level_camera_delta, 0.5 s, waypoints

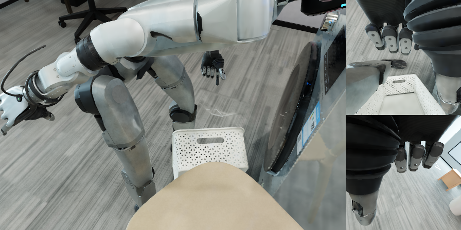R -341 453 396, -5 90 43, 92 -13 37, 86, tips -17 -67 134, -18 -176 117, 3 -97 80, 17 -99 74, 32 -101 70. L 164 608 721, 14 58 -80, 1 81 59, 84, tips -24 56 134, -20 165 126, 4 95 83, 18 96 79, 32 99 76. Camera 1094, 0 74 67, 100 0 0

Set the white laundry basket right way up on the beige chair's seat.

L520510420498501497500
